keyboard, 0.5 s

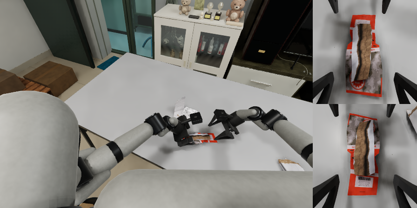R 266 616 395, -66 75 -8, -12 0 99, 74. L 153 617 376, 67 74 7, 10 0 -99, 82. Base. Camera 667, 0 73 68, 100 0 0

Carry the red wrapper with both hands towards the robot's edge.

R> a3 f4 s3 L> f8 w3 q1 j1 x1
